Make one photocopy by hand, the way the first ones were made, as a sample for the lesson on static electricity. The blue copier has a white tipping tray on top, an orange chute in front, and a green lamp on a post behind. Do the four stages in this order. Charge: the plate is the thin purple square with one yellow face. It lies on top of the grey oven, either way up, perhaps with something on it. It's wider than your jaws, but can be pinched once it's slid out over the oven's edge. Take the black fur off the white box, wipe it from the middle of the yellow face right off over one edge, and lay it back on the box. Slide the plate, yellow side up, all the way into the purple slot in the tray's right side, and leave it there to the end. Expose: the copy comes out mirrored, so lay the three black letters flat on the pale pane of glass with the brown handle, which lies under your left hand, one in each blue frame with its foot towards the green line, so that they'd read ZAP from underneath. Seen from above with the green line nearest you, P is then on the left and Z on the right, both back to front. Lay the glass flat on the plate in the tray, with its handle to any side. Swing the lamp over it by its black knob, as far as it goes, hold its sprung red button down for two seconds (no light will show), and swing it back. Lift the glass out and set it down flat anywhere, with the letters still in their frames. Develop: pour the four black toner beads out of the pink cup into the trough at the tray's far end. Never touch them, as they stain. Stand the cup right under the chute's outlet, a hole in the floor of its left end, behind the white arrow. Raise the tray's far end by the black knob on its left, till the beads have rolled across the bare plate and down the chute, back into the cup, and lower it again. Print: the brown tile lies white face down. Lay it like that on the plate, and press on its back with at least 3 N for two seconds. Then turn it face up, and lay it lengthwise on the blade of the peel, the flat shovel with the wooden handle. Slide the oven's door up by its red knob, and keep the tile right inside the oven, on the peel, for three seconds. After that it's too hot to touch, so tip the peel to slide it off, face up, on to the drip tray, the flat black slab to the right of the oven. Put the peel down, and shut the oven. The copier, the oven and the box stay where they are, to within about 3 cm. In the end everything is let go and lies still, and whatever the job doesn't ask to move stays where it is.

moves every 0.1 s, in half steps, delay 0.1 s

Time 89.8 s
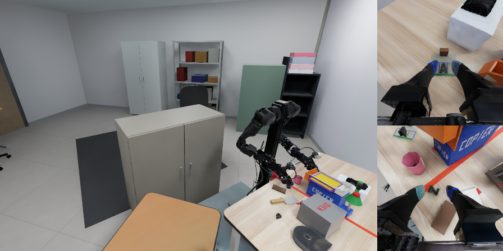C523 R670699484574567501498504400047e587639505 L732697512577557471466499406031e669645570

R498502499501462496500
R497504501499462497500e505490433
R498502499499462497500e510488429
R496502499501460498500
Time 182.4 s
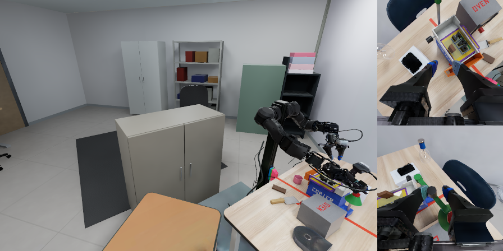C523 R714653421587549502501502400030e632611458 L724654479491577436401500515033e722628563

hold
hold
R498500496
R499500497
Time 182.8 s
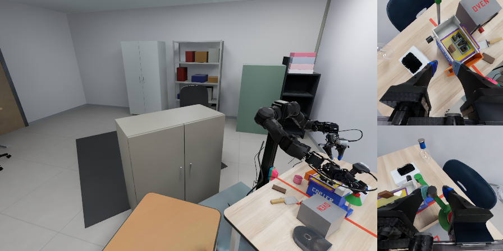C523 R713653421587549502502502400030e632611458 L724654479491577436401500515033e722628563

hold
hold
R498500496
R490494498 L498504496502494501494
R484488501 L496506492502490501494
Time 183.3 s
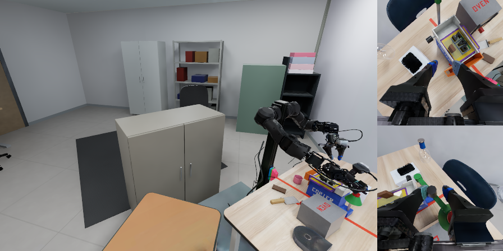C523 R713653421588548502501502400030e630610457 L725654478492577436401500513031e721629563

R471476504 L487510486503482499500
R464468507 L481514482504478501500
R451474517500504500500e416514498 L473514479504476501500
R442484528501508503500e407526508 L477514477504472501500
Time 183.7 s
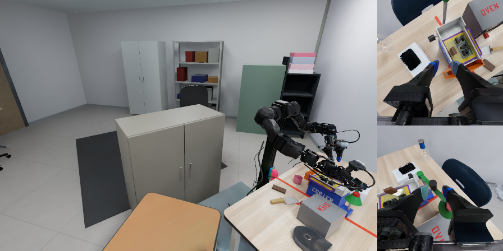C523 R705648421587549499498501400030e619610455 L723657476503579438400500495028e720632560

R455494527503506502500 L479508481502482501500
R457510531504506505500 L483508483502484501500
R448520532504510505500 L485508483503478499500
R438532537503510509500 L478508480504480501500e498504467
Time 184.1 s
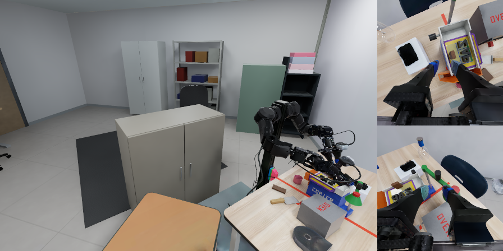C523 R695649426585552493491502400030e605612458 L720659473513580441402499478028e717635554

R439532536503512509500e437514527 L479510481504480501500e500502466
R441528539504512508500e441512529 L485510480503478499500
R438528537504512508500 L484512481504478501500
R437528534503512509500 L484520484503482499500
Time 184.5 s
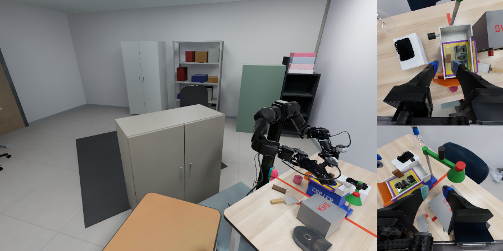C523 R682655432580558486481503402030e592612462 L717661470522581446407500462028e715637548

R439528536503512509500 L487526484503484499500
R441528537504512508500 L486532488504484501500
R439530538506512509500 L490520493502492501500e467522487
R438530537505512511500 L495508497e470520494
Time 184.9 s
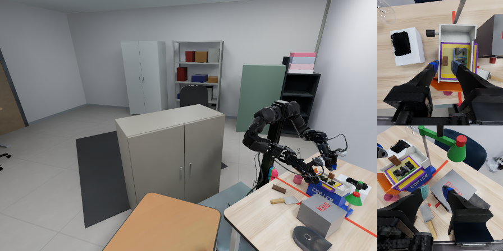C523 R670660437575563479471503404030e583609467 L715665467528581448411501453028e712639544

R439530536503512509500 L497506501
R438530537504512508500
R436530536506512509500
R436530536505512511500 Le481510496
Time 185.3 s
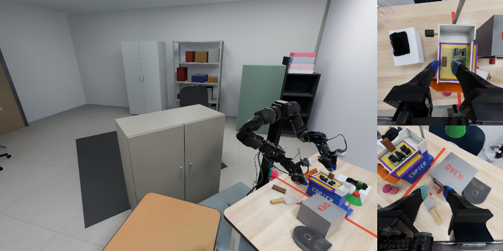C523 R657665443569567473462503408030e577603472 L715665467527581448412500453028e709641544

R439530536505514511500 Le476514496
R438532537505514511500
R442528535506512509500
R460520526505506506500
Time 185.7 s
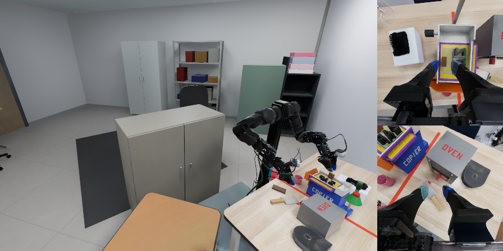C523 R645671449562572468453502412030e573598474 L715665467527581448412500453028e706642544

R467516519504506505500
R469514517501506506500 Le483508496
R467516519503506507500 Le481510496
R476512517502504504500
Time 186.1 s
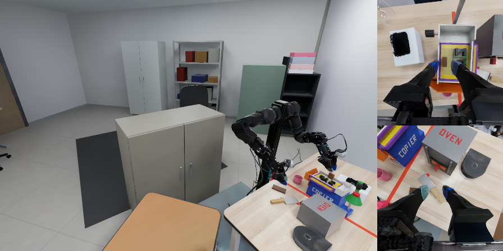C523 R639673451558574467449501414030e572595476 L715665467527581449412500453028e705643543

R479510512502504504500
R482508512
R485506511503504502500
R485508511
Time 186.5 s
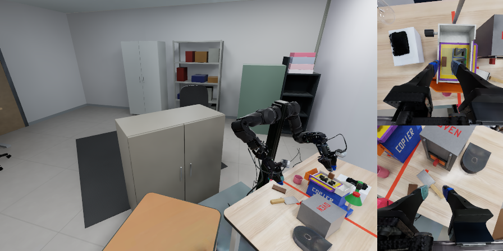C523 R636675453556575466447501415030e572594476 L715665467527581449412500453028e704644543

R486508510501504503500 Le488506496
R484508509 Le486506495
R490504508
R494502505
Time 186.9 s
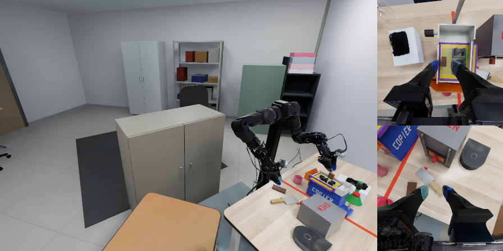C523 R634676454555576464446500416030e572594476 L715665467527581449412500453028e702644543

R498502503
R498502506
R498502506
R498502503
R498502503
hold
R499500504
R499500504
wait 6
L500504500
L500510500
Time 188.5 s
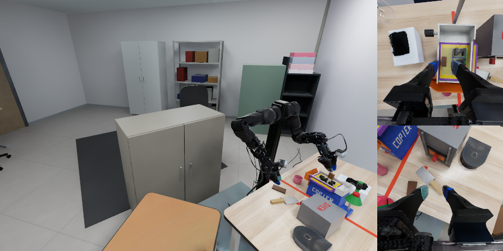C523 R634676455555576465446501416030e572594476 L715666467527582449412500453028e702644543

L499518502503500499500
L499520502
L498516499
L498514499
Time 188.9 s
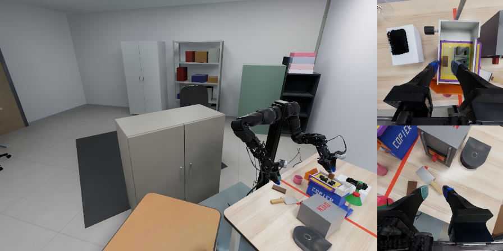C523 R634676455555576465446501416030e572594476 L715669467528582450412501452028e701645544

L497514498
L496516499
L496516499e483506503
L496512499e486506503
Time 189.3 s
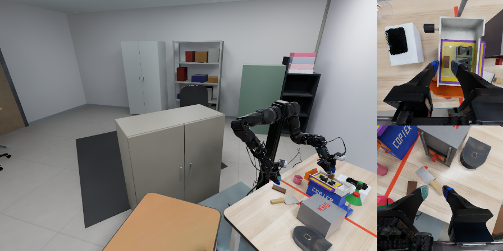C523 R634676455555576465446501416030e572594476 L715672467527582450412501453028e700645545

L500504500
hold
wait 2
L501498498498500499495
L501498498498500499495
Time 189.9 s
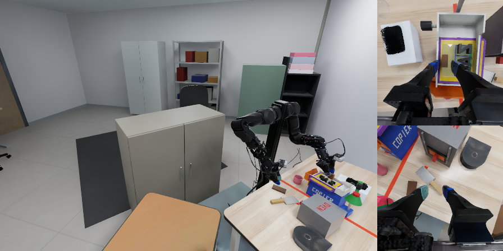C523 R634676455555576465446501416030e572594476 L715672467527582450412500453026e699646545

L500500500500500500494
L500500500500500500494
L500500500500500500494
L500500500500500500494
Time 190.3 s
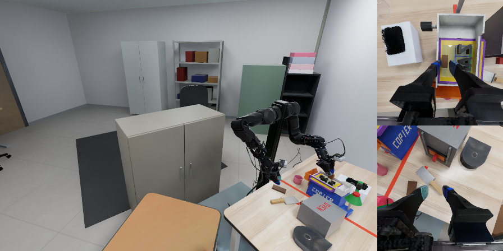C523 R634676455555576465446501416030e572594476 L715672467527582450412500453017e699646545

L500500500500500500494
L500500500500500500494
L500500500500500500495
L500500500500500500495
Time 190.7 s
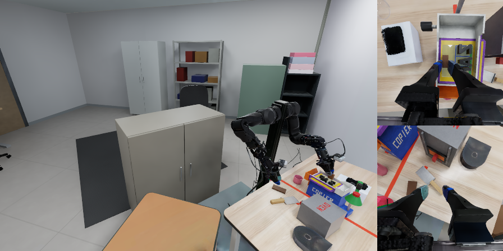C523 R634676455555576465446501416030e572594476 L715672467527582450412500453012e699646545

L500500500500500500495
L500500500500500500495
L500500500500500500507
hold
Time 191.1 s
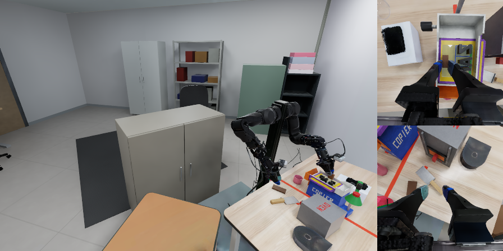C523 R634676455555576465446501416030e572594476 L715672467527582450412500453012e699646545

hold
hold
L500496500500500500490
L500490500
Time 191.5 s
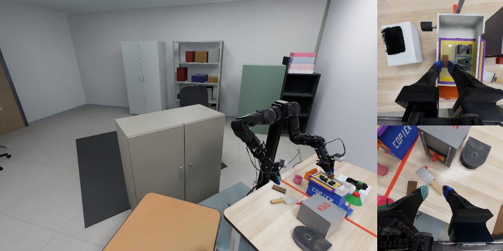C523 R634676455555576465446501416030e572594476 L715672467527582450412500453012e699646544

L500476500
L501464498
L508446496
L513438499497502498490
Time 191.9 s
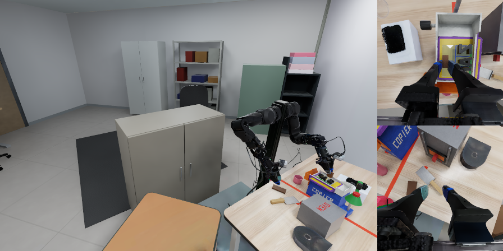C523 R634676455555576465446501416030e572594476 L714668468525584451411500454012e701645544

L529450515495506497490
L541466526495510497490
L547478535497510498490
L543482537498510499490
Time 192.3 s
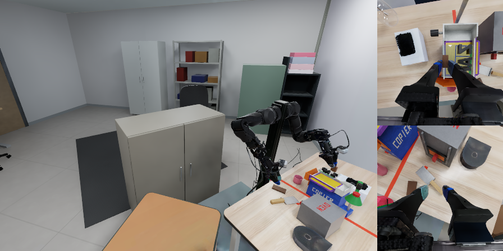C523 R634676455555576465446501416030e572594476 L720661473523583449408500460012e706643547

L544484538498510499490e543474550
L543484537498510499490e546468554
L545492541499514497490
L540500537497516498490
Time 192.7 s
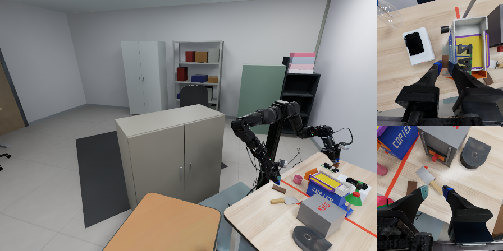C523 R634676455555576465446501416030e572594476 L728659480517583446405500469012e713638557

L538512541498516499490
L535520541500518500490e518466559
L533528540500518500490e516466555
L533532540501518498490
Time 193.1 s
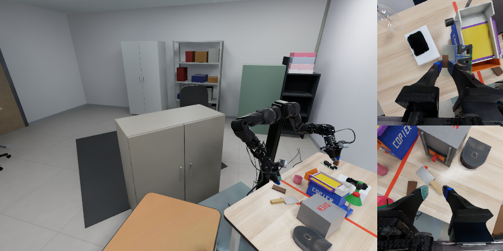C523 R634676455555576465446501416030e572594476 L735663488510582444401500483012e715633567

L529534539500518500490
L530532540500518500490
L531530539500518500490
L530530538500518500490
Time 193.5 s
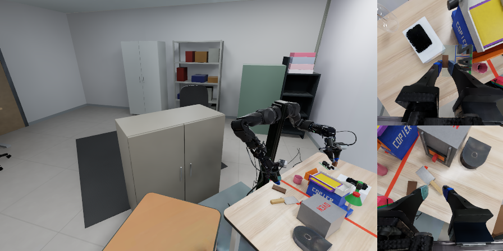C523 R634676455555576465446501416030e572594476 L739670495501582443400500499012e716629574

L528532537500518500490
L529534539500518500490
L524540536500518500490e519472508
L520544534503518499490e528464502
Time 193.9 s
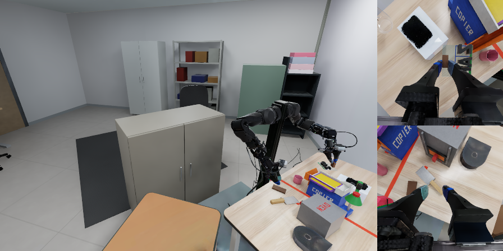C523 R634676455555576465446501416030e572594476 L744677502493581442401500512012e718626576

L509552528504520498490
L505550518500516500490
L494552513502514501490
L495552511503512499490
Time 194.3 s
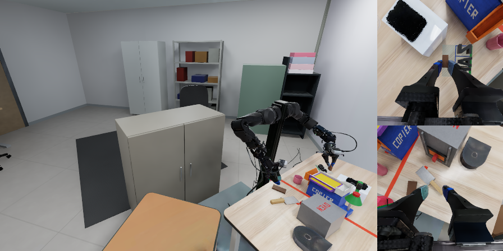C523 R634676455555576465446501416030e572594476 L744688507486582445403500525012e722621574

L492548502500512500490
L488542499500510500490
L491532499500508500490
L497516498
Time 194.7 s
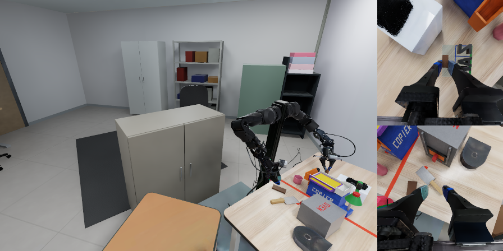C523 R634676455555576465446501416030e572594476 L743696508482583446405501532012e723622570

L498512496
L499514494e509496484
L496516495499502502490e511494481
L499512497
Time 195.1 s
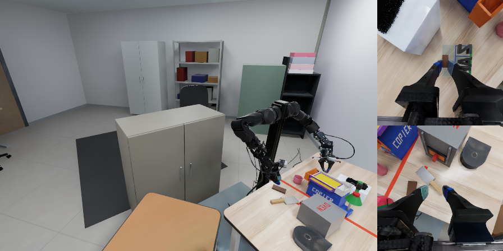C523 R634676455555576465446501416030e572594476 L742700508481583447406500534012e724623568

L502510497
L497512493498502499490
L499512494
L499506494
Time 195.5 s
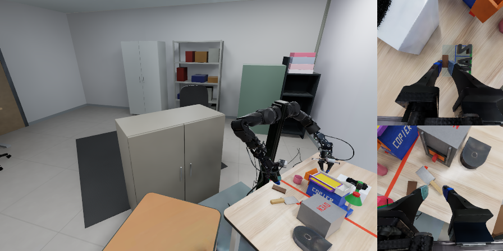C523 R634676455555576465446501416030e572594476 L742702508481583447406500534012e724623566

L502500494e507494490
L500498493e507492493
L501496496
L505496496
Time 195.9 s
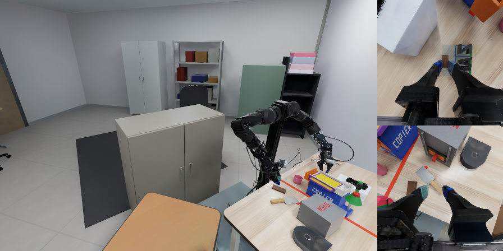C523 R634676455555576465446501416030e572594476 L741703508480582447406500535012e725623565

L504496498
L504496498
L502496497
L502496497
L504496498
L504496498
L504496498
L504496498
L507500497497502501490
L508504498
L507510500
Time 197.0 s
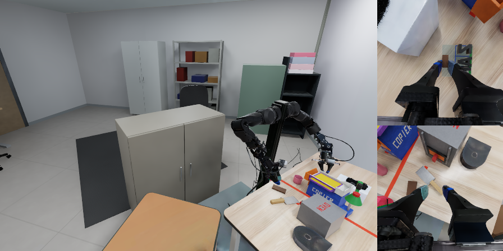C523 R634676455555576465446501416030e572594476 L743703508481582446406501534012e725624564

L496514495
L496514495
L498510496
L498506496
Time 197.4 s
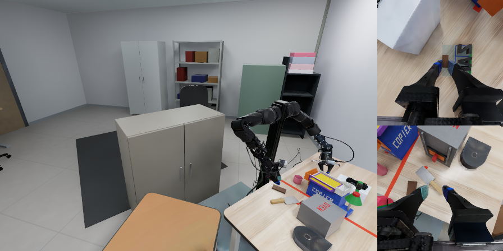C523 R634676455555576465446501416030e572594476 L743706508480582446406500535012e724625562

L498502496
L496502495
L495502497
L495502497
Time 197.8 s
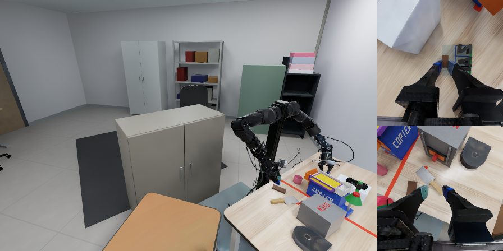C523 R634676455555576465446501416030e572594476 L743706508480582446406500535012e724625562

L495502497
L497502498
L497502498
L495502497
L495502497
L495502497
L497502498
L497502498
L495502497500502500519
L495502497500502500519
L497500498500502500513
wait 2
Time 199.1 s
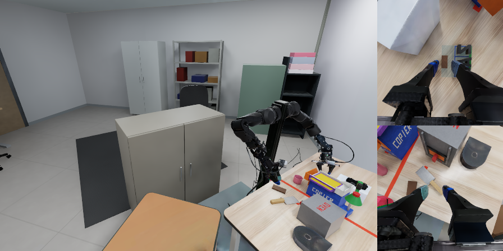C523 R634676455555576465446501416030e572594476 L742706508480582446406500535029e724625562

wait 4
L500496500
L500492500
L499476497
L504464501
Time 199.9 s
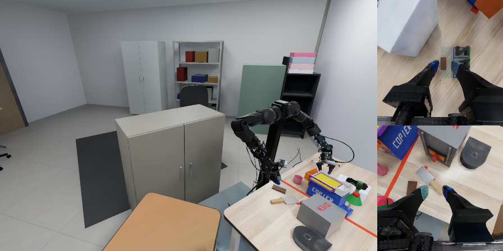C523 R634676455555576465446501416030e572594476 L742704507479582447407500536029e725624564

L478452500492494502500
L451446497485492504500
L423464502485494507500e503458546
L421478499484494506500e500470532
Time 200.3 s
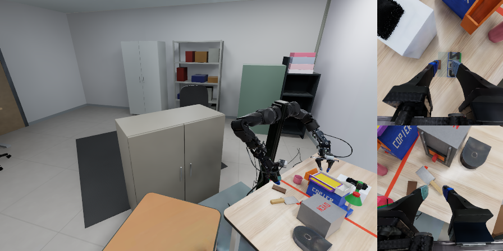C523 R634676455555576465446501416030e572594476 L736694506483577438405503530029e725618571

L414490504484496509500
L446496504491496506500
L448496505491494506500
L440490502485490504500
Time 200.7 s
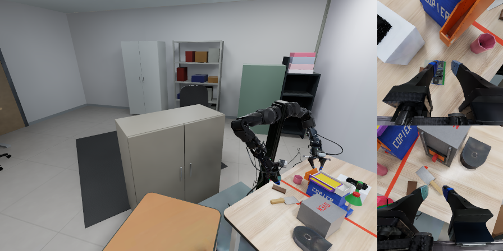C523 R634676455555576465446501416030e572594476 L724692505484570430403504526029e725615576

L418490506484492509500
L447494507493496507500
L451494505492496504500
L441490501486490503500
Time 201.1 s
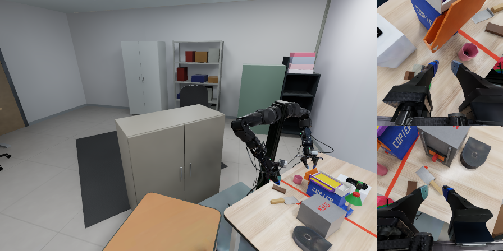C523 R634676455555576465446501416030e572594476 L714690505487562423402504520029e723615578

L416492505484492509500
L440496502490496508500
L449504489490494508500
L450510477485492504500
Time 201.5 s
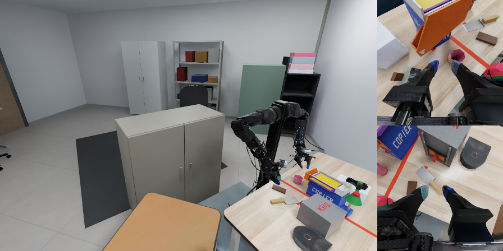C523 R634676455555576465446501416030e572594476 L703689505490554417401504515029e720619579

L437514478485494507500e459554503
L458514488489492505500e464540507
L483516486493492503500
L492522487497496501500
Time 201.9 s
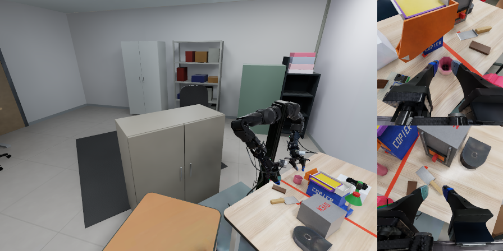C523 R634676455555576465446501416030e572594476 L692691501490546412401500511029e715627578

L495522487497496501500
L496516488
L498512489496498499500
L497510491
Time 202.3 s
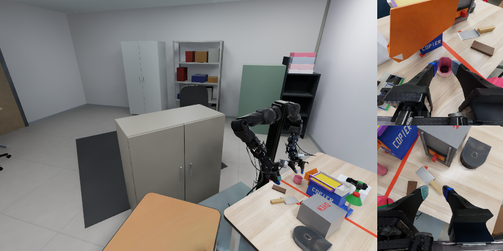C523 R634676455555576465446501416030e572594476 L692695499492544411400500509029e712631577

L496512492497498501500
L497512491
L497510493499498502500
L499504494
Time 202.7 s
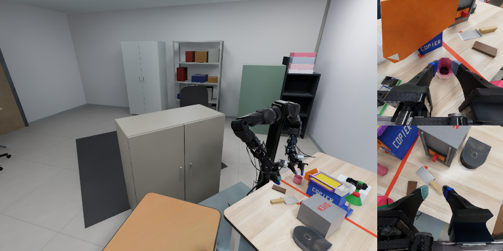C523 R634676455555576465446501416030e572594476 L691697497493543410400500508029e710633575

hold
hold
hold
L500502500500500500540
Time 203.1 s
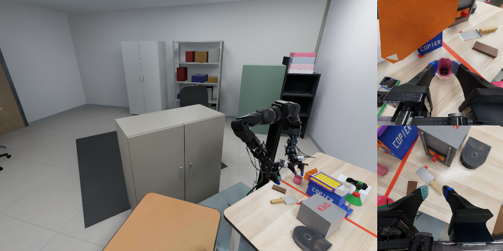C523 R634676455555576465446501416030e572594476 L691697497493543410400500508029e710634575

L500500500500500500540
L500500500500500500536
L500500500500500500517
L500500500500500500506
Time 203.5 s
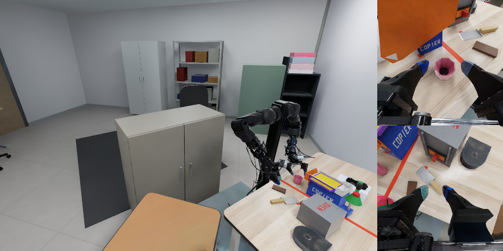C523 R634676455555576465446501416030e572594476 L691697497493543410400500508078e710634575

hold
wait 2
L498506499
L498514499497502501500
L498524499
